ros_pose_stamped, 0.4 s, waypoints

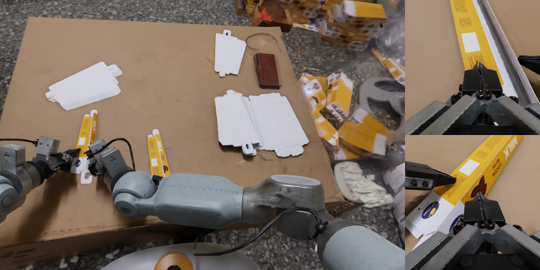R 478 218 21, 66 46 -59, 52 -85 -8, 0. L 488 264 11, 63 -39 -68, -36 -91 19, 0. Camera 121 35 804, 44 -19 -88, -13 -98 15
right_pose: {position: {x: 0.4779, y: 0.2181, z: 0.0207}, orientation: {x: -0.864, y: -0.225, z: -0.422, w: 0.157}}
right_gripper: {position: 0.0000}
left_pose: {position: {x: 0.4876, y: 0.2644, z: 0.0106}, orientation: {x: 0.905, y: -0.135, z: 0.369, w: 0.160}}
left_gripper: {position: 0.0000}

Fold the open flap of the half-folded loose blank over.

right_pose: {position: {x: 0.4800, y: 0.2220, z: 0.0064}, orientation: {x: -0.851, y: -0.258, z: -0.428, w: 0.160}}
left_pose: {position: {x: 0.4830, y: 0.2610, z: 0.0066}, orientation: {x: 0.907, y: -0.138, z: 0.363, w: 0.163}}
